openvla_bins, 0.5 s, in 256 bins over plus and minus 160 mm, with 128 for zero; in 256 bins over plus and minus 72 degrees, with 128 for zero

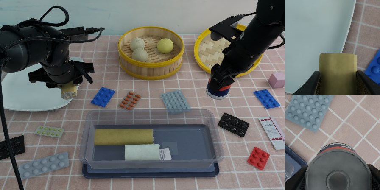R 195 -35 591, -19 52 83, 74 -49 47, 53. L -194 -35 623, -12 25 96, 97 -17 16, 33. Camera 526, 0 -69 -73

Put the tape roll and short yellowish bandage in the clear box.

66 159 91 127 123 122 33 163 161 87 126 183 189 0
